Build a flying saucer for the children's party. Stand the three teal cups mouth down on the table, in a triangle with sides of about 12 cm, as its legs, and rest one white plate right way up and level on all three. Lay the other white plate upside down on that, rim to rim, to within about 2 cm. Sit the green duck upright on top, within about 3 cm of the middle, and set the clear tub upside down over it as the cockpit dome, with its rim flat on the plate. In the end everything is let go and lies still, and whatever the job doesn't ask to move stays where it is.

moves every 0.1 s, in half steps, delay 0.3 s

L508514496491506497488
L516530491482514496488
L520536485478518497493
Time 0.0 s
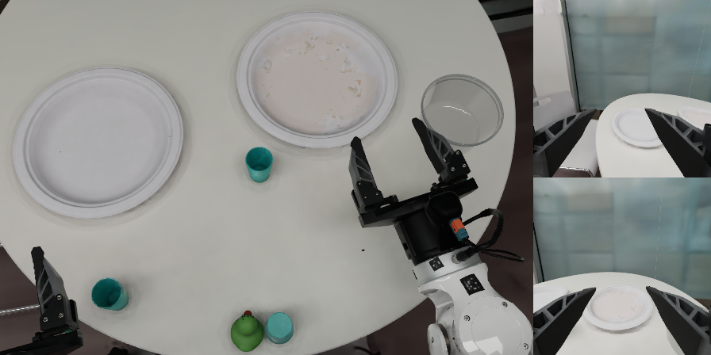C568 R538651324468497595595500532072e570636184 L428638279472504596596499528072e486628147

L522542484474520496500
L522544484473522497500
L522542484473522499500
L522544484471520499500
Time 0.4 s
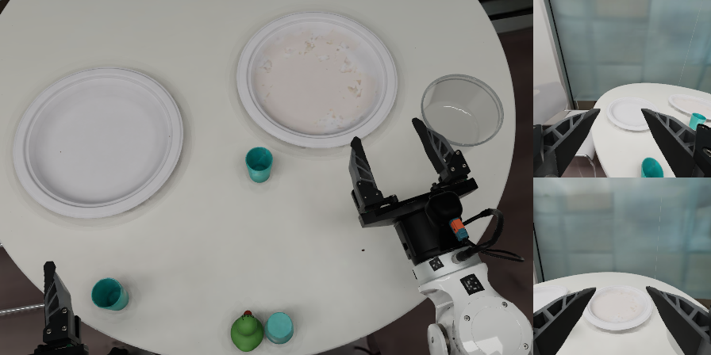C568 R538651324468497595595500532072e570636184 L432645278482518597598499519061e481626144

L522542484473520499500
L522542484474522502500
L522542484474522502500
L511526491485512501500
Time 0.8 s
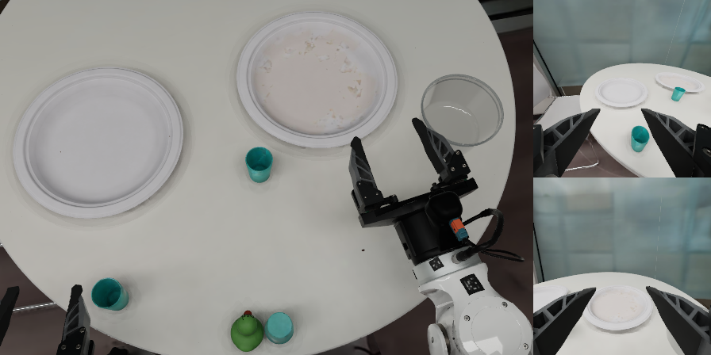C568 R538651324468497595595500532072e570636184 L437655274497538592600499503061e471625141

L508522494487510502500
L513528492482514503500
L513526492484514503500
L508516496491508501500
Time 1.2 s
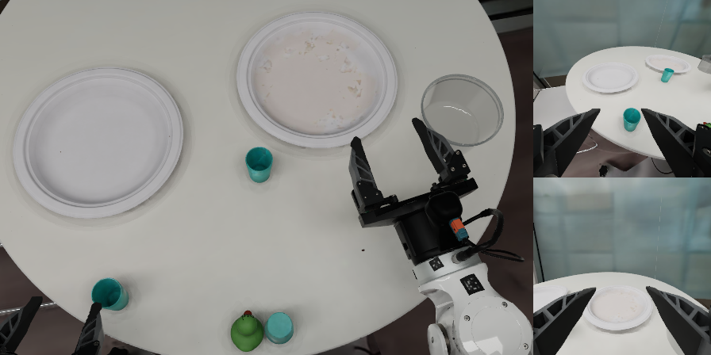C568 R538651324468497595595500532072e570636184 L441662271508552585600500491061e462623141

L508514496491506501500
L508514494491506503500
L508514496493506502500
L508512496493506502500
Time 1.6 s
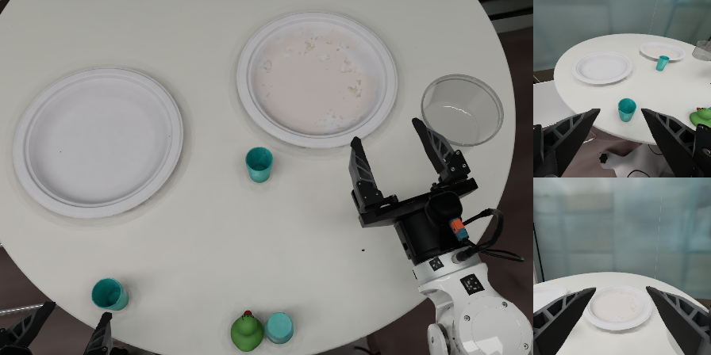C568 R538651324468497595595500532072e570636184 L443667270513560579599500484061e456623142

L508514496491506501500
L508512496493508502500
L505510497493506502500
L503506499
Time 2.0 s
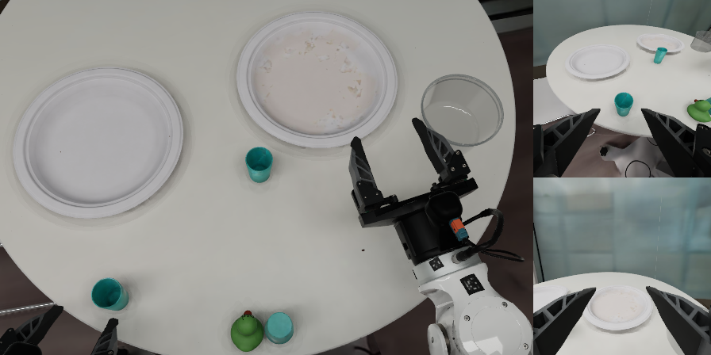C568 R538651324468497595595500532072e570636184 L444670269515565575598500480061e453623143

hold
hold
hold
hold
